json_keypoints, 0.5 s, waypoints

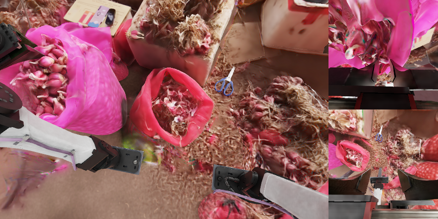R 279 -280 631, 51 -2 -86, -1 -100 2, 87. L 289 496 497, 15 13 -98, 69 70 20, 35. Camera 59 4 871, 26 13 -96, 17 -98 -8
{"right": {"points": [218.3, -277.0, 734.5, 280.1, -226.1, 630.3, 278.5, -333.1, 632.1]}, "left": {"points": [270.8, 481.0, 614.9, 308.0, 515.5, 502.7, 270.1, 476.8, 491.8]}}

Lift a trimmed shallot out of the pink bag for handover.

{"left": {"points": [272.8, 482.6, 608.0, 308.8, 515.3, 495.6, 274.9, 481.3, 485.5]}}
